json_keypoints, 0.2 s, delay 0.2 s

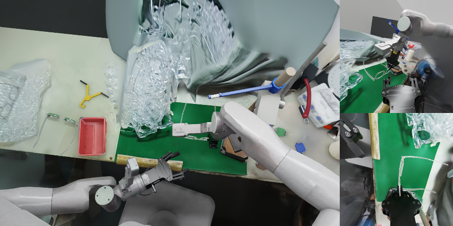R 407 -60 81, 1 6 -100, 96 28 2, 4. L 281 19 150, 69 -72 -2, -67 -65 35, 62. Camera 195 28 1003, 27 8 -96, 30 -96 0
{"right": {"points": [406.4, -67.3, 200.7, 395.9, -63.5, 80.6, 418.7, -57.0, 81.2]}, "left": {"points": [198.3, 105.3, 153.4, 254.1, -8.0, 164.9, 308.8, 45.6, 135.9]}}

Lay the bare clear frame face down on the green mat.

{"right": {"points": [388.6, -95.8, 235.5, 393.9, -77.6, 116.6, 411.5, -69.1, 120.3]}, "left": {"points": [211.2, 172.1, 177.1, 260.5, 55.4, 180.4, 306.1, 101.7, 131.3]}}
